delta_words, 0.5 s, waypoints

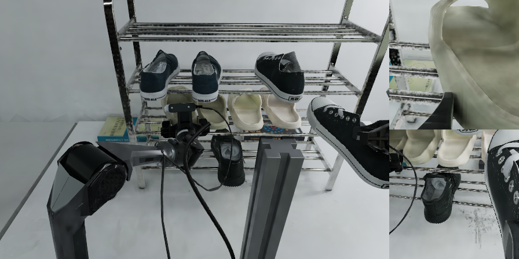R 318 286 417, -26 47 84, 97 14 21, 3. L -34 447 712, -9 21 97, 100 -1 9, 84. Camera 678, 0 56 83, 100 0 0

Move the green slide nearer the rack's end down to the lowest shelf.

R right 7 up 65 away 103 tipaway 1 cw 11 tipright 1 close 3 L right 1 up 9 near 18 ccw 1 tipleft 1 close 41
